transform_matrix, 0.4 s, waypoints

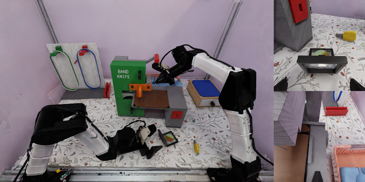R 434 -106 207, 8 76 -64, 99 -2 10, 0. L 167 -79 52, 37 -88 -28, -92 -38 0, 93. Camera -174 6 647, 77 1 -64, 0 -100 -1
right matrix: -0.062 0.995 0.083 0.434 0.649 -0.023 0.761 -0.106 0.758 0.101 -0.644 0.207; gripper: 0.000
left matrix: 0.108 -0.923 0.368 0.167 -0.264 -0.384 -0.885 -0.079 0.959 -0.002 -0.285 0.052; gripper: 0.093

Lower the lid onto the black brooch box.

left matrix: 0.076 -0.923 0.376 0.176 -0.198 -0.384 -0.902 -0.105 0.977 -0.006 -0.212 0.058
